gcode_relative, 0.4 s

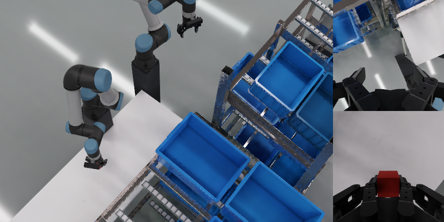R 275 -503 190, -1 1 -100, -86 -52 0, 33. L 292 341 668, 9 -4 -100, -40 -91 0, 85. Camera 1235 -990 2572, -32 38 -87, 77 64 0

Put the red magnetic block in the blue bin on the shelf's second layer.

T1 G91 G1 X42.6 Y65.1 Z54.6 A0.1 B-0.4 C8.2 S0.0
T2 G91 G1 X-12.7 Y34.4 Z55.6 A-1.3 B-2.6 C6.7 S85.0
